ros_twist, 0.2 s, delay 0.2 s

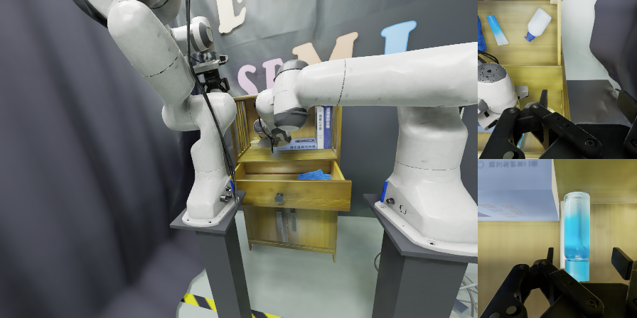R 701 171 98, 93 -5 -36, 5 100 0, 74. L 342 381 371, 15 0 -99, 0 100 0, 88. Camera -524 -5 348, 89 33 -30, 30 -94 -14

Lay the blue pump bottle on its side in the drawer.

right_twist: {linear: {x: 0.104, y: -0.003, z: -0.021}, angular: {x: 0.00, y: 0.04, z: 0.02}}
right_gripper: {position: 0.074}
left_twist: {linear: {x: 0.000, y: 0.000, z: 0.000}, angular: {x: 0.00, y: 0.00, z: 0.00}}
left_gripper: {position: 0.088}
